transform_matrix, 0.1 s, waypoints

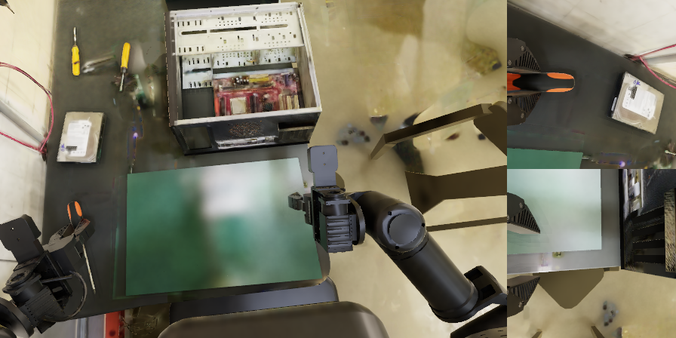R 323 -160 40, 37 -1 -93, -3 -100 0, 54. L 310 383 50, 55 18 -82, 27 -96 -3, 24. Camera 151 -4 817, 31 -4 -95, -11 -99 0
right matrix: 0.928 -0.031 0.372 0.323 -0.029 -1.000 -0.011 -0.160 0.373 -0.001 -0.928 0.040; gripper: 0.054
left matrix: 0.793 0.268 0.547 0.310 0.205 -0.963 0.175 0.383 0.574 -0.027 -0.818 0.050; gripper: 0.024

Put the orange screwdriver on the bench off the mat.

right matrix: 0.928 -0.031 0.372 0.323 -0.028 -1.000 -0.013 -0.160 0.372 0.001 -0.928 0.040; gripper: 0.056
left matrix: 0.791 0.275 0.547 0.308 0.211 -0.961 0.178 0.392 0.574 -0.025 -0.818 0.029; gripper: 0.000
